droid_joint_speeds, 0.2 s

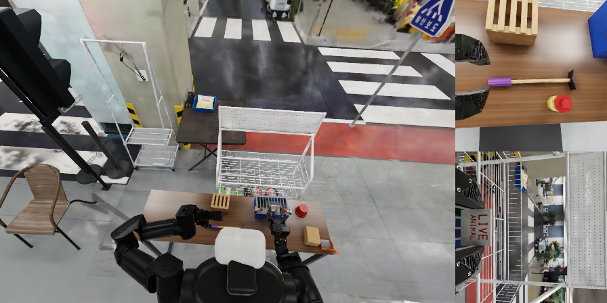R joints 29 -22 5 -119 -17 -3 -15, 449 -263 179, 100 -2 -8, -2 -100 -1, 55. L joints -55 60 -70 -145 13 76 -44, 351 137 148, 20 -26 -94, -98 0 -21, 34. Camera -51 58 1303, 64 0 -77, 4 -100 3

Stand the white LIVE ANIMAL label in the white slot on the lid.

[-0.04, 0.01, 0.01, 0.13, 0.03, -0.07, 0.06, 0.84, 0.00, 0.00, 0.00, 0.00, 0.00, 0.00, 0.00, 0.61]
